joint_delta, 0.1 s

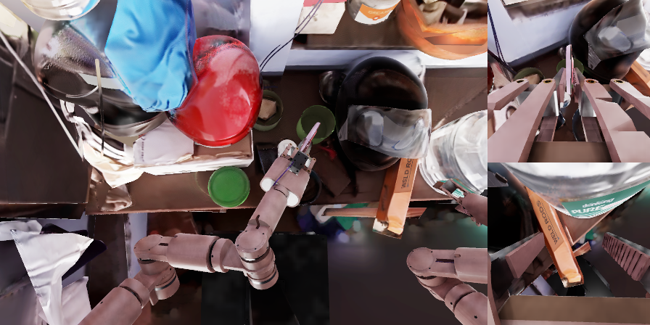R joints -57 102 153 -140 -22 136 -20, 394 -444 135, 32 0 -95, -64 -74 -21, 81. L joints -133 -111 149 -90 10 84 -51, 510 -50 210, 67 -42 -62, -54 -84 -1, 10. Camera 349 100 947, 15 0 -99, 2 -100 0

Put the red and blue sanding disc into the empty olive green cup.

L497498498515499489499490
